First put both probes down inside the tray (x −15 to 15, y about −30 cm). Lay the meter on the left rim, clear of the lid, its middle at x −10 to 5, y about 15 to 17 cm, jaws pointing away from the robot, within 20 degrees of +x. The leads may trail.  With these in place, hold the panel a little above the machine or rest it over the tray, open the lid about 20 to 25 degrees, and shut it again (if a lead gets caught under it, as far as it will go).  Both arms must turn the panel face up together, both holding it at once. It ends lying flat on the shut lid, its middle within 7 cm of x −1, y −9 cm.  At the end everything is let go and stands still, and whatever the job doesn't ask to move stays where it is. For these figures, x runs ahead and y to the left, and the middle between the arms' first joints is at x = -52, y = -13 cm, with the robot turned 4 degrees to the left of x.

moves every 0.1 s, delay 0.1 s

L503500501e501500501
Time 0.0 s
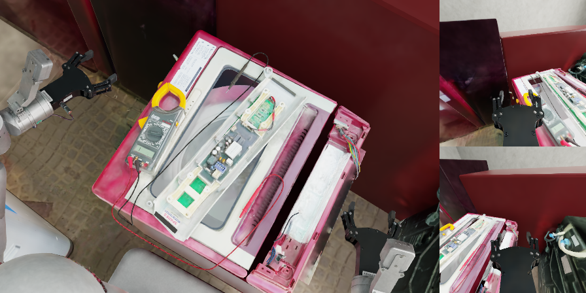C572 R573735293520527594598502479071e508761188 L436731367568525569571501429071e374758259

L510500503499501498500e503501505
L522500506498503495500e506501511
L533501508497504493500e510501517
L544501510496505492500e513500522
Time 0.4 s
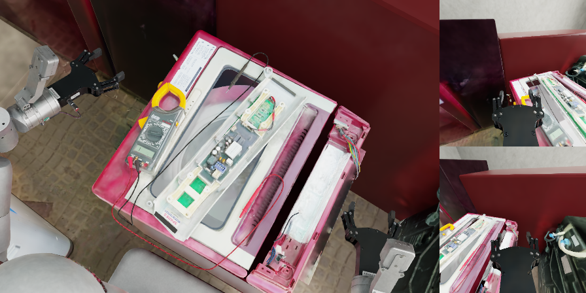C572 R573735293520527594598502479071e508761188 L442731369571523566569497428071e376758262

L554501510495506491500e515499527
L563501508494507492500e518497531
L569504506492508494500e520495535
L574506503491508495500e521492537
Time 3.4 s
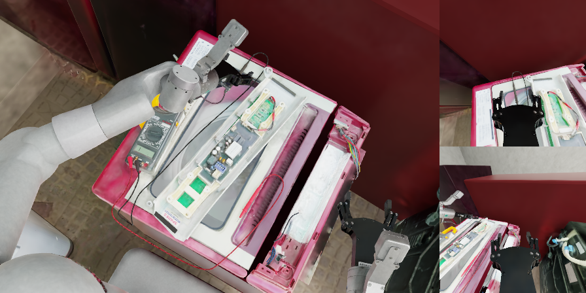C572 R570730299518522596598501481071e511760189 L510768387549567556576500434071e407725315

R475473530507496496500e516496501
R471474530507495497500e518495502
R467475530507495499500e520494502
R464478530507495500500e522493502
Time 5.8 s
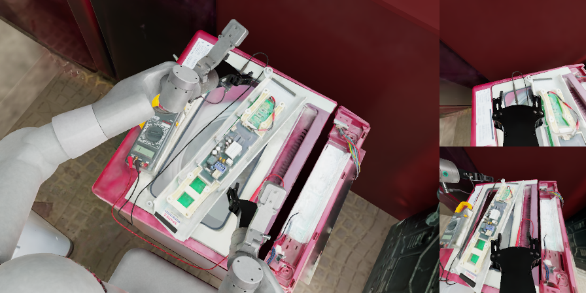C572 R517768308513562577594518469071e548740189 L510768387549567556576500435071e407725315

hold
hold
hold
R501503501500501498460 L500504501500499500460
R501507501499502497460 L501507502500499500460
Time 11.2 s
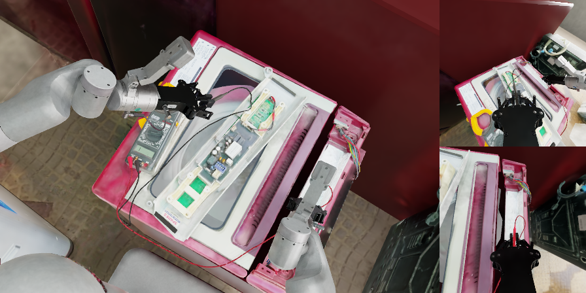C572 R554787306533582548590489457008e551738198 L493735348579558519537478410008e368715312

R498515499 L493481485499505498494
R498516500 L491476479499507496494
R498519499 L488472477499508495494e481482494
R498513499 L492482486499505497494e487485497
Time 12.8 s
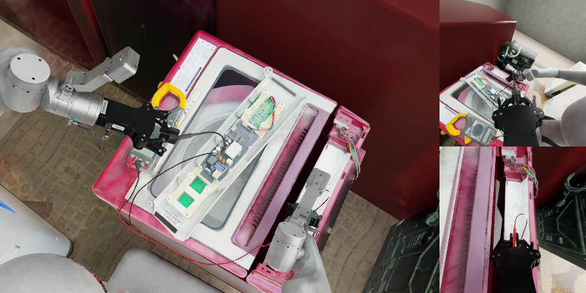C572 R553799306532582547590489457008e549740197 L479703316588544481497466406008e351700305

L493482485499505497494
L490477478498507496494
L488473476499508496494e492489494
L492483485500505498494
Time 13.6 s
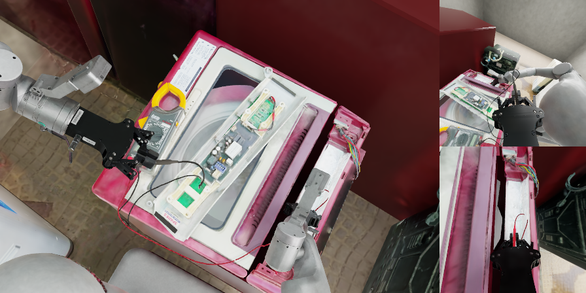C572 R553799306532582547590489457008e549740197 L472687300586535463476462410008e347695302

L494485487500504497494
L494486487499504498494
L494487487499504498494
L495489489500504498494e497492497
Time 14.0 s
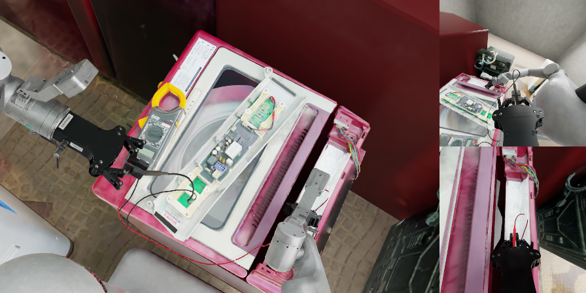C572 R553799306532582547590489457008e549740197 L469681294584532457470462413008e346694301

L496491491500503498494e497492497
L497492494
L498494495500502499494
L498495495
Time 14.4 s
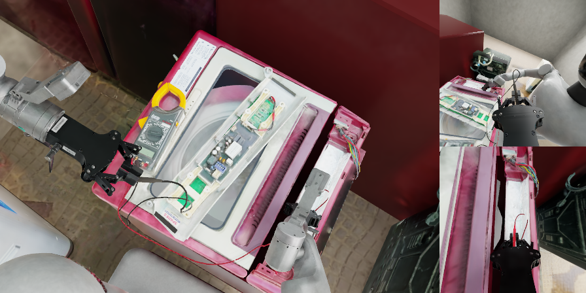C572 R553799306532582547590489457008e549740197 L468677291583530453466462414008e346692300

L498494495500502499494
L497494495
L498495496
L499496497
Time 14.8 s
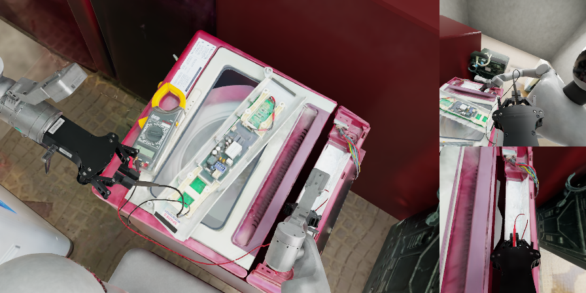C572 R553799306532582547590489457008e549740197 L467676289583529452464462415008e346692300

L499498498
hold
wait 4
R500500500500500500514 L503503495500502500494
R500500500500500500514 L505507491
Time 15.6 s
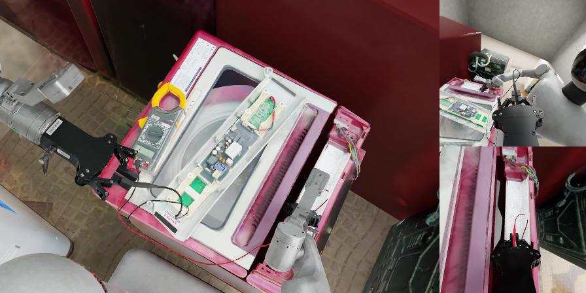C572 R553799306532582547590489457008e549740197 L467675288582529451463462415008e346692301

R500496500500500500511 L510514482501503502494
R500492500 L514520476501504503494
R502492500 L511515480500504502494
R503487500 L511515480500504503494
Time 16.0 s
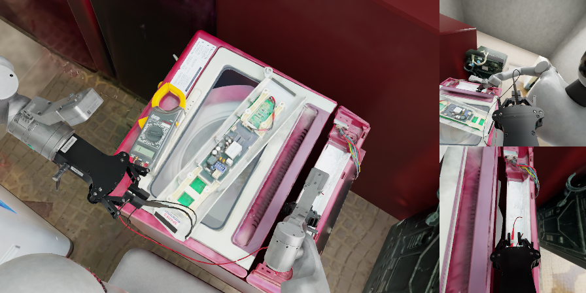C572 R552798306532582547590490457020e549740197 L471680282580532449461463416008e349693303

R503481499 L514518477501504503494
R503477500 L515521471501506503494e515499513
R503485500 L509513482501504502494e508496507
R504482500 L509514482501503502494
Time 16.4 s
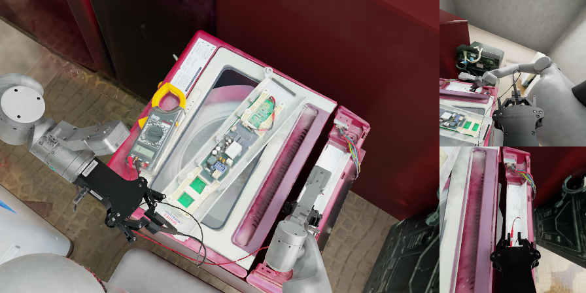C572 R552792305532582547590490457020e550739197 L476687273576535445457462418008e354693308

R505477498500501500500 L513517478501503502494
R507470499 L514522471501505503494
R505481499 L509513482501503502494
R511482497503501500500 L509515484500502503494
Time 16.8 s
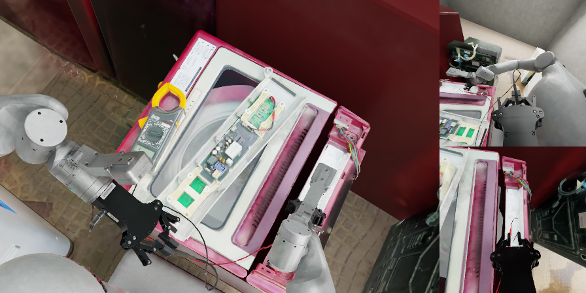C572 R553784305531583547590490457020e552737196 L481693265572539443455463419008e360694312

R516480493504502502500e513482486 L513522483501501504494
R521478491504503502500e515479483 L514526478501503505494
R526479489505504501500 L514528481501501505494
R530479488507505502500 L515531484502499505494
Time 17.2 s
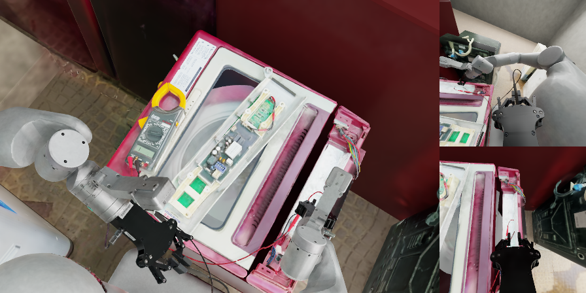C572 R558777303530581551589496454020e555732191 L486702259569544443456462418008e367695317

R531483484506505503500 L514532485502499506494
R532485483506504503500 L514532485501499506494
R533485484506504503500 L514533486501499506494
R533486482505505502500 L514533486502499506494
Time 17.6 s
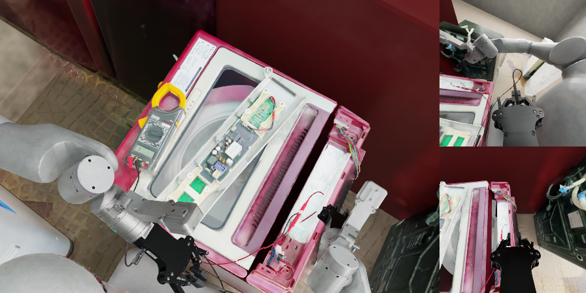C572 R569769298528577558586507450020e559723181 L492715254567551446461462416008e377697320

R522492488503504501500 L508520491501499504494
R518495489502503501500 L508520492501499504494
R518492490504503502500 L513528491502498505494
R525489488504503502500 L515533487502498506494
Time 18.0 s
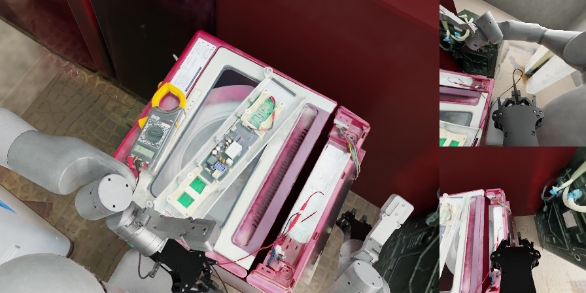C572 R576765294528574562583513446020e560714174 L497724251565556449466462414008e386700322

R516495491 L508520491500499504494
R512497493500502500500 L509520494500498504494
R508497495 L515528497502495505494
R510496495501502500500 L516532494502496505494
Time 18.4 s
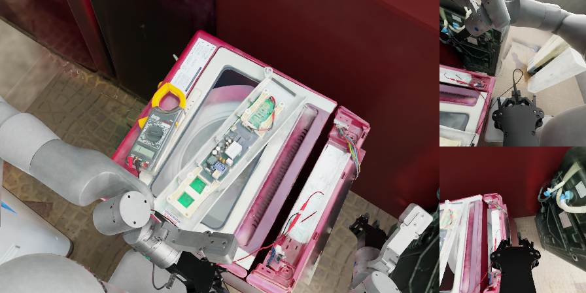C572 R582762292528572563582517445020e561707170 L502734248564561453472462412008e395703323

R507498497 L518530500502494505494
R504499498 L521529507502492505494
R502499499e501494500 L520528507501492505494
R502499499 L520527510501491504494
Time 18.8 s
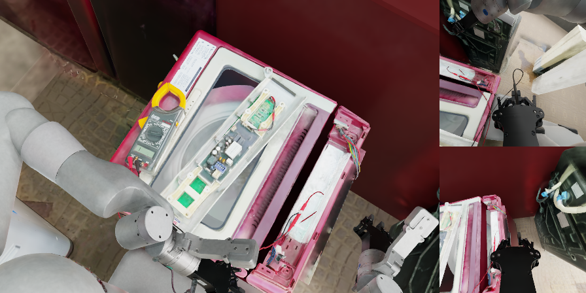C572 R583762291528572563581518444020e561705169 L510746250564567462483464408008e405706322

R502498500 L521526513502490504494
R502498501 L522526515502489504494
L514517508501493503494e511512495
L513517509501493503494
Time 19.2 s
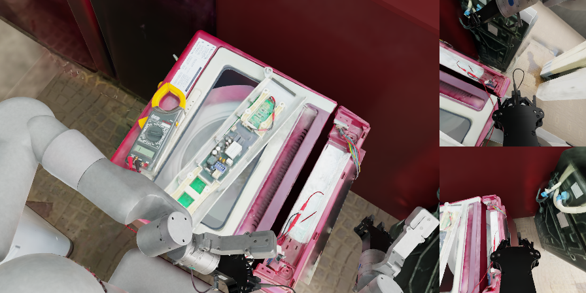C572 R584762291528572563581517444020e561704169 L518755255565571473498466406007e412710320

L519520514501491502494
L522524516501489503494
L521523519501488504494
L522519521501487503494
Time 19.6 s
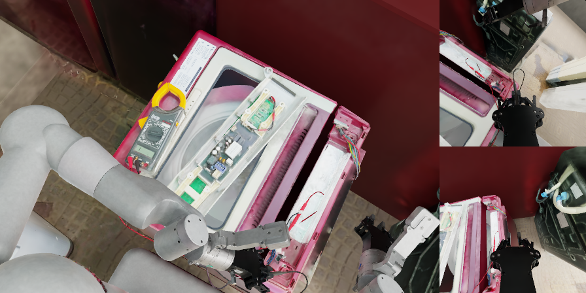C572 R584762291529572563581517444020e561704169 L526763262566574483512468406007e417714318

L519516520500489502494
L517513521500489502494
L518512527500486502494
L516509522499488501494
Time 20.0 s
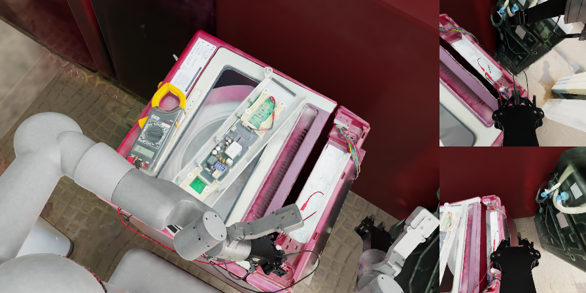C572 R584762291529572563581517444020e561704169 L534768272565576496529469410007e423717315

L517508522499488500494
L519508527499486501494
L516507523500488501494
L517509523500489501494
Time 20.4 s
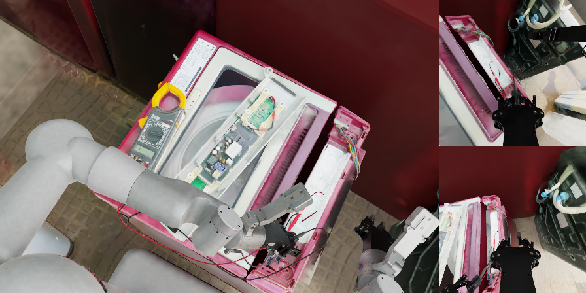C572 R584762291529572563581517444020e561704169 L541771282564576507546469417007e427719312

L519511525499488501494
L516509521499489500494
L515515516500492500494
L517523517500492501494
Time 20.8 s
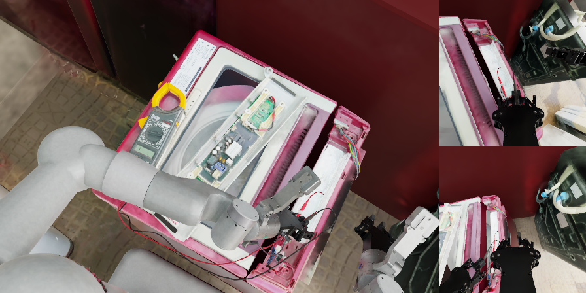C572 R584762291529572563581517444020e561704169 L548775291562576516558469425007e432721309

L511518511500495501494
L508521504
L508527503
L504525501
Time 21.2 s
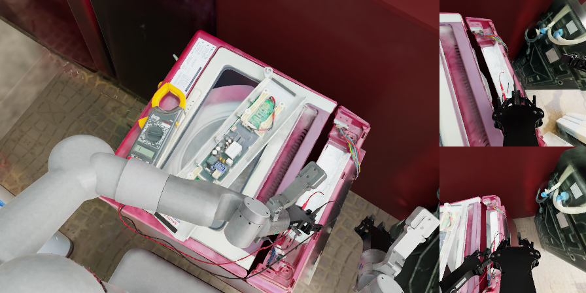C572 R584762291529572563581517444020e561704169 L553783296562576520562469428007e437723305

L502520500
L502518500
L500518499e501511491
L500515499e501510492
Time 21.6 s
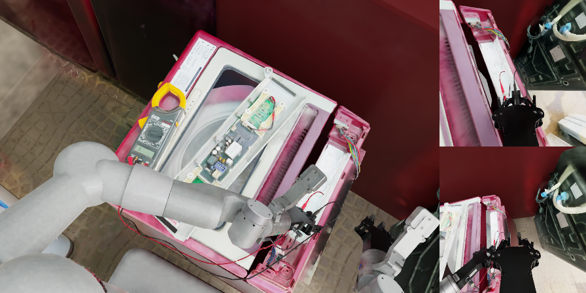C572 R584762291529572563581517444020e561704169 L554790296561576520562469428007e438725303

L499513498
L500510499
L499509498
L499509498
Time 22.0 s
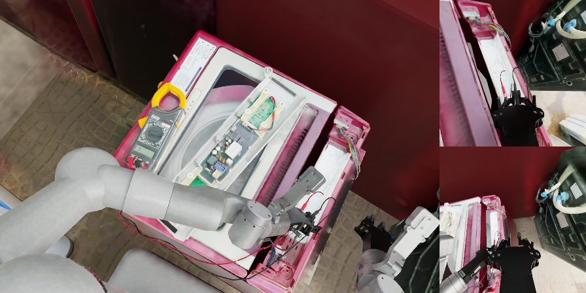C572 R584762291529572563581517444020e561704169 L554794297561577520562469428007e438728301

L499509498
L500508499
L500506498
L500504498
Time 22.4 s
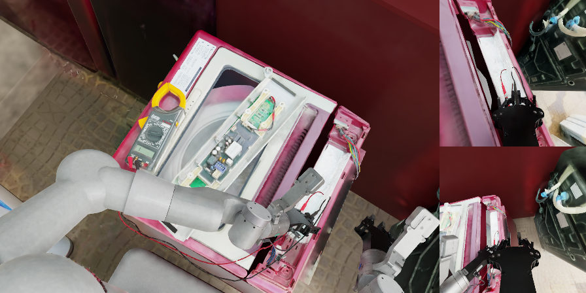C572 R584762291529572563581517444020e561704169 L554797297561577520562469428007e438728300

L500503498
L500502498
L499501498
hold
hold
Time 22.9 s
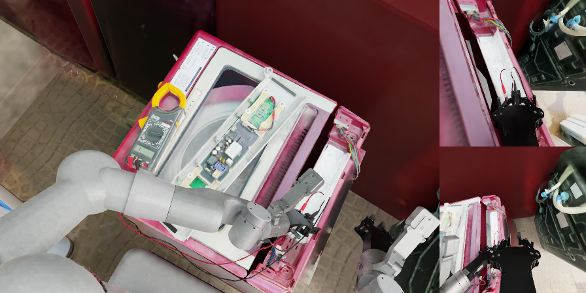C572 R584762291529572563581517444020e561704169 L554797296561577520562469428007e438729300

hold
hold
L500501500500499500514
L500500500500499500512
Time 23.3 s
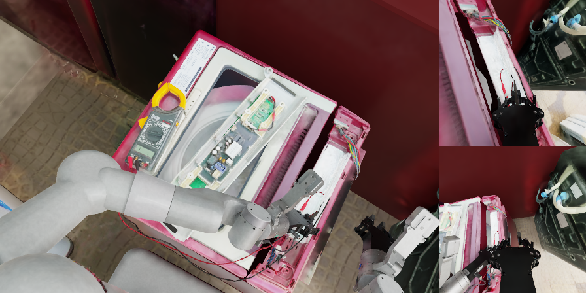C572 R584762291529572563581517444020e561704169 L554797296561577520562469428008e438729300

L500500500500500500509
hold
hold
hold
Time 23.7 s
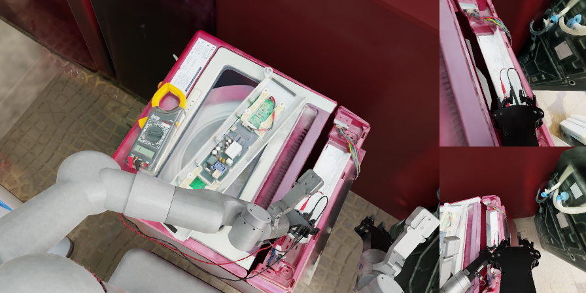C572 R584762291529572563581517444020e561704169 L554798296561577520563469428018e438729300

hold
L500495500
L500490500
L501478500
L501469501
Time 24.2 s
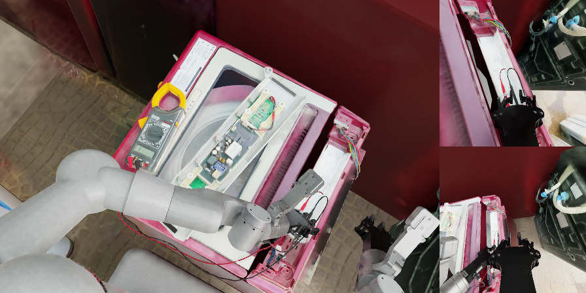C572 R584762291529572563581517444020e561704169 L554795296561577520563469428018e438728301

L500463502
L498462504
L498472504
L492475508501500500500
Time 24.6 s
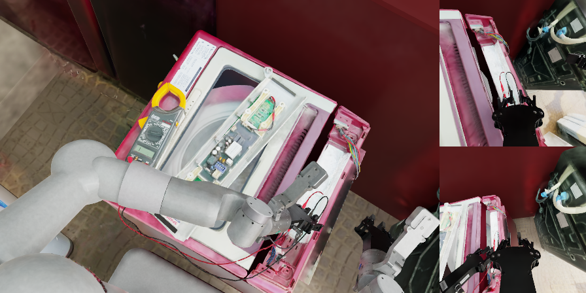C572 R584762291529572563581517444020e561704169 L553782297561577520563469428018e436724305

L484475513502499500500
L487478513
L483484514502500499500
L477484517503500500500
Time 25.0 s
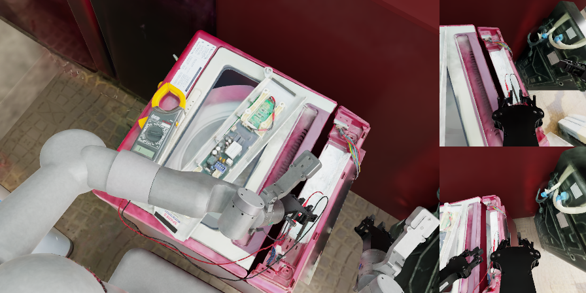C572 R584762291529572563581517444020e561704169 L548774301561576522563471428018e432721309

L474484522504499500500
L475484520503499500500
L474484521503499500500
L474483521504499499500
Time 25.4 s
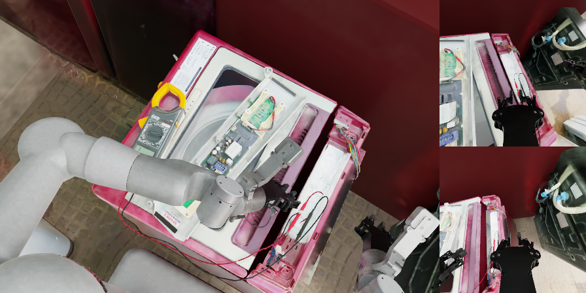C572 R584762291529572563581517444020e561704169 L537768308560576526564475427018e422718315

R496500501501500501500 L474484521504499499500
R492500503 L473484521503500500500
R489501504501499502500 L473484521503499500500
R481502509502499504500 L473485522504498500500
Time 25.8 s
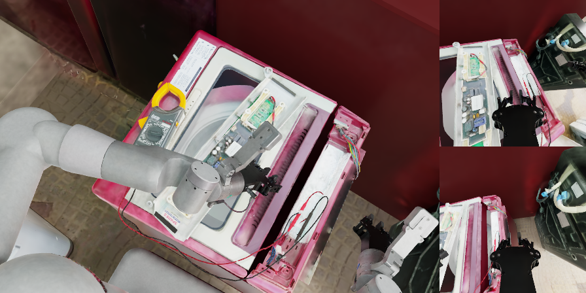C572 R583762291528572564581518444020e561705169 L526762316560574531564478427018e411715319

R473503512503500506500 L473487521503499500500e472483508
R469502514503500507500 L473487522503499500500e472482507
R468501516503499507500 L472490523503497501500
R465501518504499507500 L472495521502496502500
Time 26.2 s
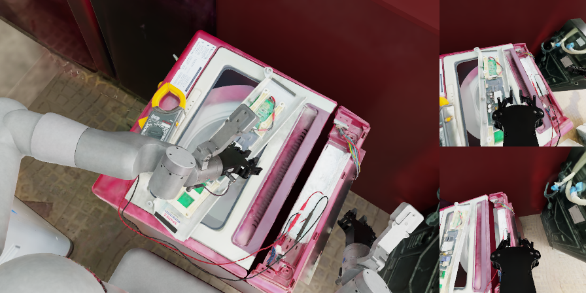C572 R573763295523572565579526444020e560711172 L515757325559573535566482427018e400710322

R463501518504499508500 L473496521501496502500
R475500512503500505500 L483496514
R476500512503500505500 L482497514500497502500
R469502515504500507500 L477499517500496503500
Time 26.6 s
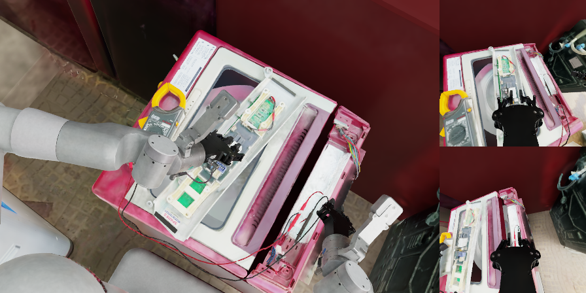C572 R562764300517571568576534445020e558720175 L506756332555574539570485430018e391707322

R462502518504499508500 L472499523501494503500
R475500512503499505500 L482500515500496501500e486489500
R476499512503500505500 L482500515500496501500e486489500
R470501514504500506500 L475500519501496503500
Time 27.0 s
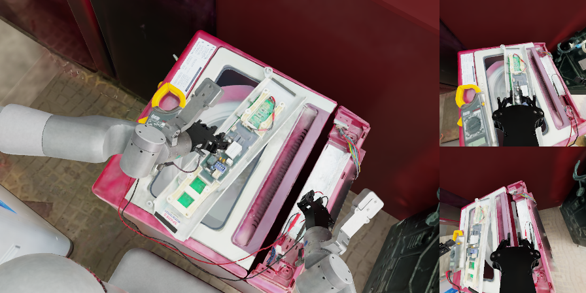C572 R551765305511570571573543447020e556727180 L497756339550576542574487434018e385704321

R462501517504499508500 L471501522501495503500
R475501511503500506500 L481501514500496502500
R475500512503500505500 L481501513500496502500
R470501514503500506500 L476501518500495503500
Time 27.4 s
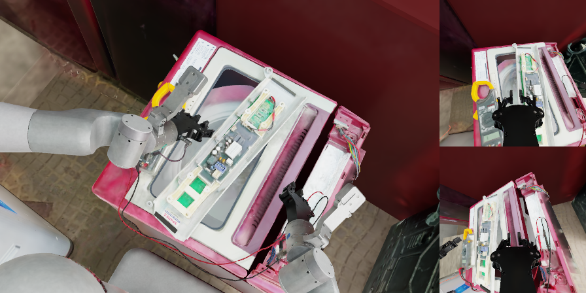C572 R540766310506567574569550448020e553733184 L487756345545577545578490439018e378702320

R462501517504499508500 L471501523500494503500
R475500511503499505500 L482500515500496502500
R478501510502500505500 L481500515500496502500
R477500512503500505500 L475501519500495503500
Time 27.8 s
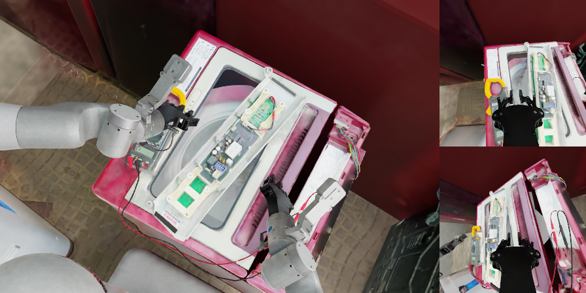C572 R529766315500565576565558450020e549739188 L478757352539579548582493444018e373700319

R471501513503500506500 L469501525500494503500
R482500508502500504500 L482500515500497501500
R488500505501500503500 L483502514500496501500
R492500505 L480504516501496502500e492493497
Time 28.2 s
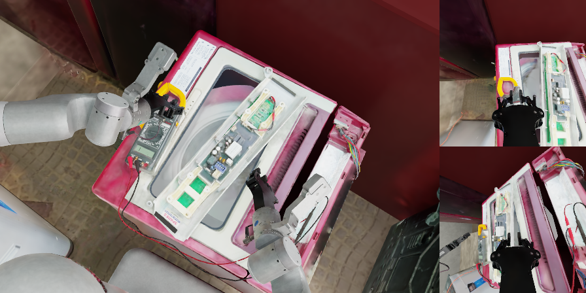C572 R521767318497563578561563452020e546743192 L469758359534580550586496449018e368699317

R491500505501500502500 L477505517501496503500e491493496
R493499504 L484503512500497502500
R496499502 L489506509500497501500
L491509507
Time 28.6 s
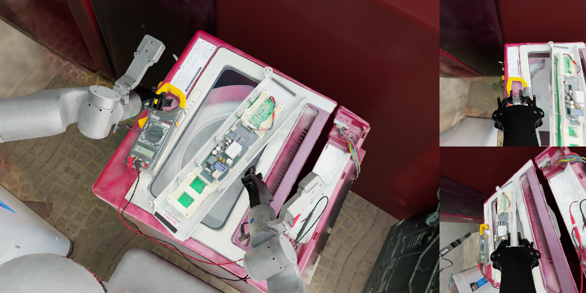C572 R519767320495562578560564452020e544744193 L462759364529580552588499453018e365697315

L492510505
L493508505499498501500
L494507504
L497505502
